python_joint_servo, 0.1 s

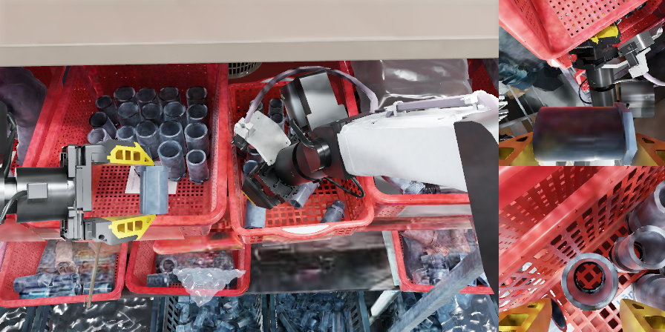R joints 20 118 70 -12 -17 -27, 421 -19 55, 34 45 -83, 79 -61 -1, 45. L joints 9 88 53 -37 64 -73, 312 131 199, 29 -86 -43, 83 0 55, 56. Camera 50 14 616, 58 -2 -82, -3 -100 0
right.servo_j([0.354, 2.061, 1.220, -0.214, -0.300, -0.473])
right.gripper.move(0.045)
left.servo_j([0.163, 1.531, 0.921, -0.643, 1.109, -1.268])
left.gripper.move(0.056)

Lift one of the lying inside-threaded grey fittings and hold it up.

right.servo_j([0.354, 2.049, 1.214, -0.201, -0.297, -0.468])
right.gripper.move(0.046)
left.gripper.move(0.045)
